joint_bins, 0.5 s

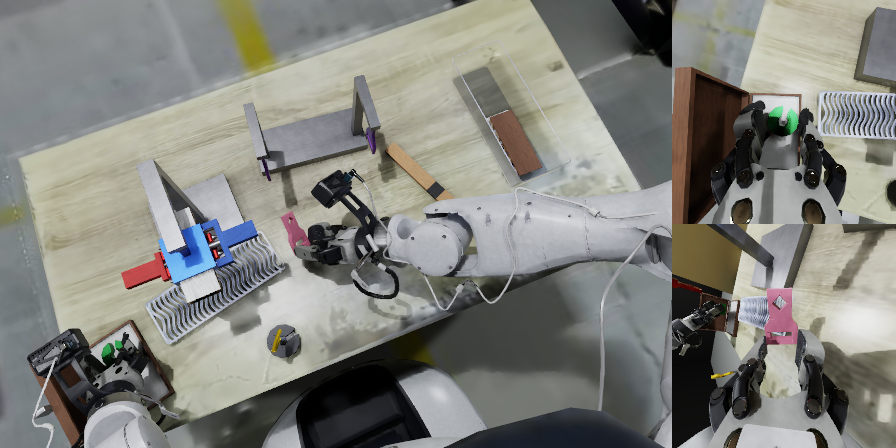R joints -16 -40 -20 -99 25 -1 -1, 414 -45 68, 42 74 -52, 35 -66 -67, 40. L joints 104 -65 -82 -121 71 31 -48, 380 311 69, 69 16 -70, 22 -97 0, 44. Camera 219 -15 908, 24 -11 -96, -40 -91 0

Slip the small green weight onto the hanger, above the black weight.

128 128 128 128 128 128 128 0 148 142 141 103 129 109 131 0
